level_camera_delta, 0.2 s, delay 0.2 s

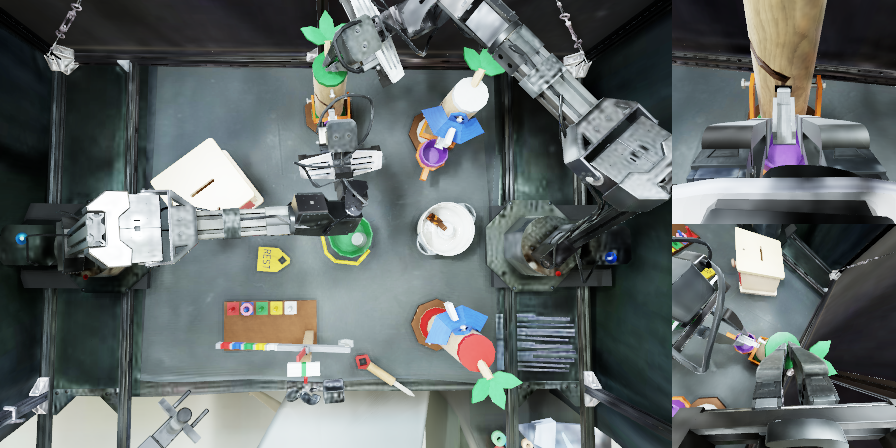R 9 607 302, -71 69 -14, -51 -36 79, 0. L 20 724 228, -10 51 86, 99 -2 12, 17. Camera 852, 3 100 6, 100 -3 0

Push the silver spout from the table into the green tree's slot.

R506529499497499493500 L500498507499500499486
